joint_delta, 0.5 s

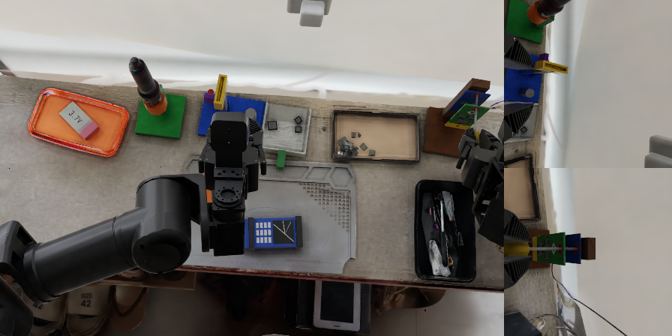R joints -26 -73 52 -117 -95 12 -48, 484 -347 186, 71 -11 -69, -15 -99 1, 15. L joints -38 42 -61 -127 89 22 82, 466 86 256, 78 0 -62, 0 -100 0, 39. Camera 155 48 1155, 26 1 -97, 4 -100 0

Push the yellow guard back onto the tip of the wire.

R486516498523501517505485 L500500500500500500500501
